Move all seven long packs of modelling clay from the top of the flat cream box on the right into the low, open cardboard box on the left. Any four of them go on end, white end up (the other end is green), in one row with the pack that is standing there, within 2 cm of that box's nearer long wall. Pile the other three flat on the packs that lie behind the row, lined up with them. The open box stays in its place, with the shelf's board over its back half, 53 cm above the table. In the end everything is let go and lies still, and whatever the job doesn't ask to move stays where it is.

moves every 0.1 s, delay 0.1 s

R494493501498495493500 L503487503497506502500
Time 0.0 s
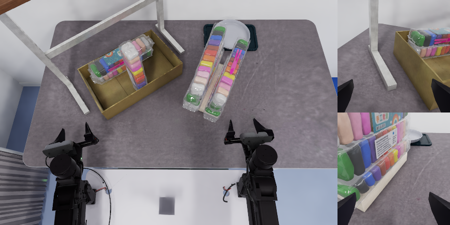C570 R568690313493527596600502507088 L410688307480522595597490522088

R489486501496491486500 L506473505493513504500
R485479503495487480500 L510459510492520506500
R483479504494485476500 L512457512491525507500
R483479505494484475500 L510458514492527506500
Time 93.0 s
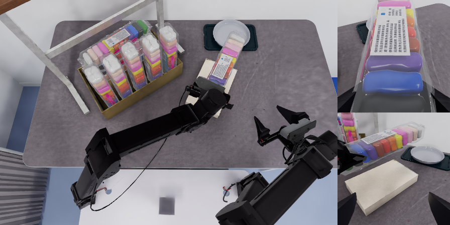C570 R579665312459528587591500543087 L541675342539546580590501456058

L486482506501501499490
L473463513502502497490
L463445520505503495490
L459441522506503495490
L458447519506505496490
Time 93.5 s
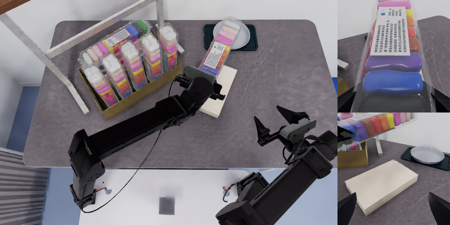C570 R579665312459528587591500543087 L530660347541541581589499455058

L460451516505507497490
L457454517506506497490
L455455517506506496490
L452458518506506496490
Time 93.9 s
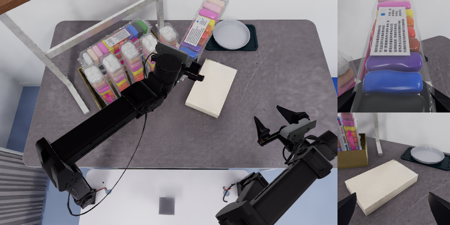C570 R579665312459528587591500543087 L512640355546532583588497452058

L450462519507506496490
L446470521506506497490
L445475523506507497490
L443485524506508497490
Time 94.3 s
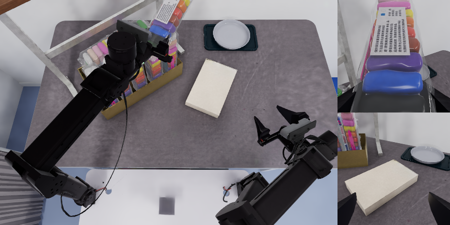C570 R579665312459528587591500543087 L490626363550523584586496450058

L443492525506509497490
L444499525505510498490
L445502524504511500490
L450511523501513503490
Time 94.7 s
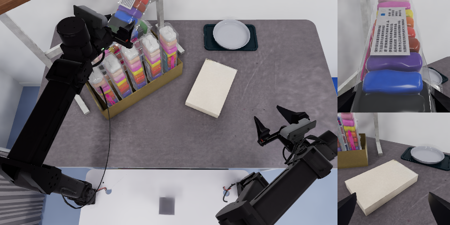C570 R579665312459528587591500543087 L461624375556516582583496444058

L454516521499513506490
L461523515496514509490
L465530511494514511490
L473537504492514511490
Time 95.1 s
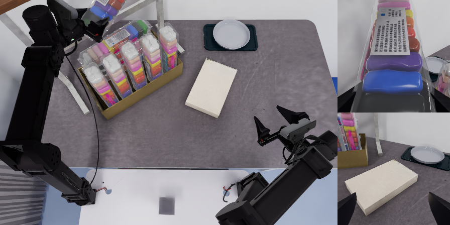C570 R579665312459528587591500543087 L444629382561523576578501437058

L479541499491513511490
L488540494491513510490
L493538491492513509490
L498532488492512507490
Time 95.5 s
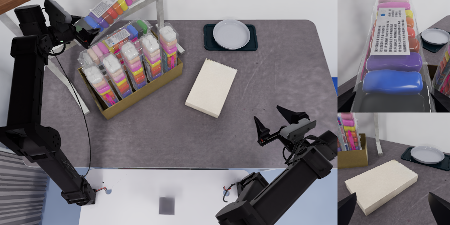C570 R579665312459528587591500543087 L434643384563540566571506429058

L501528487493512506490
L504516489496509502490
L504507493498506499490
L504501495499504497490
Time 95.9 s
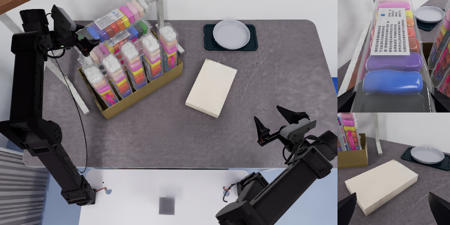C570 R579665312459528587591500543087 L433652382564551558564507424058

L505500495498504496490
L504500496498504496490
L504500496499504496490
L504500496499503497490
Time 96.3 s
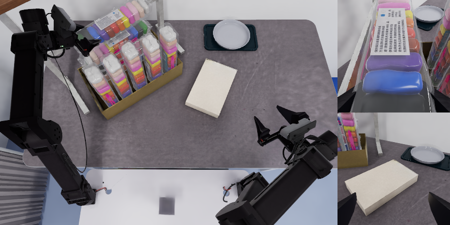C570 R579665312459528587591500543087 L433652381564551557563506423058

L504500497499502497490
L503499498
L502500499
hold
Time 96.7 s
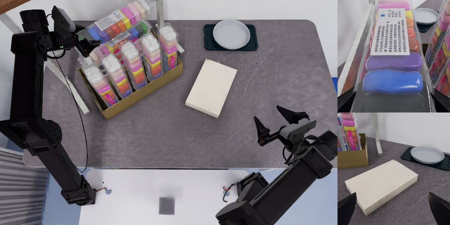C570 R579665312459528587591500543087 L434652381567549556562504422058

hold
hold
hold
hold
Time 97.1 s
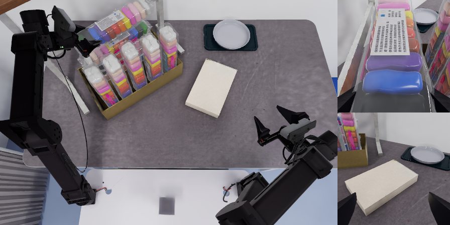C570 R579665312459528587591500543087 L434652381567549555562504422058

hold
L498507500501500501490
L495515500
L493517501
L492514501503500502490
L492510501503501502490
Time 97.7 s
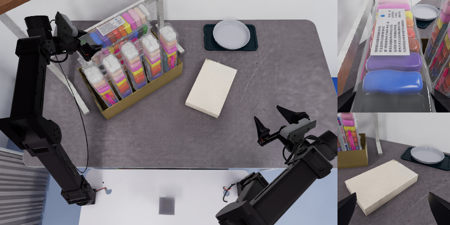C570 R579665312459528587591500543087 L433658380567550555562503422058

L492509501502501503490
L495508501500501503490
L497512501
L497512500498500502490
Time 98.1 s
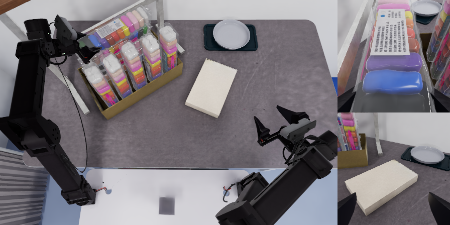C570 R579665312459528587591500543087 L431661381566551555561505421058

L497510500499499503490
L498507501
L497505501
L497504501
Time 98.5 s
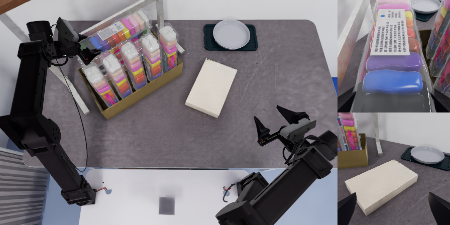C570 R579665312459528587591500543087 L431664380566552554561505421058

L497504501
L497503501
L497503501
L497503501
L497503501
L497503500
L497503500
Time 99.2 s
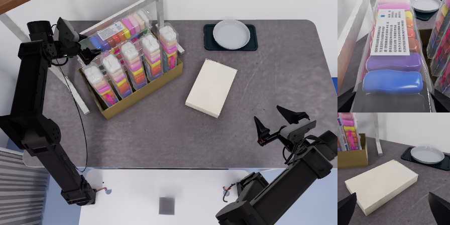C570 R579665312459528587591500543087 L431664381566552554561506421058

L497502500
L498502500
L498502500
L498502500
